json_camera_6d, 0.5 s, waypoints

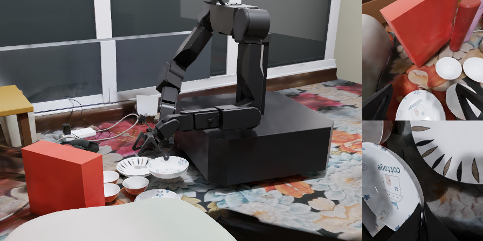R -67 171 1891, 5 99 -15, -10 16 98, 4. L -165 116 1592, -77 63 -15, -31 -15 94, 99. Base. Camera 895, 0 -94 -34
{"right": {"position": [-0.067, 0.171, 1.891], "rotation": [-0.994, 0.031, -0.108, -0.102, 0.158, 0.982], "gripper": 0.004}, "left": {"position": [-0.165, 0.116, 1.592], "rotation": [-0.565, -0.764, -0.311, -0.309, -0.153, 0.939], "gripper": 0.099}, "base": [0.000, 0.000, 0.000]}

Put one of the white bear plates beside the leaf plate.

{"right": {"position": [-0.061, 0.168, 1.885], "rotation": [-0.993, 0.038, -0.115, -0.107, 0.173, 0.979], "gripper": 0.000}, "left": {"position": [-0.165, 0.116, 1.592], "rotation": [-0.565, -0.764, -0.310, -0.309, -0.153, 0.939], "gripper": 0.099}, "base": [0.000, 0.000, 0.000]}
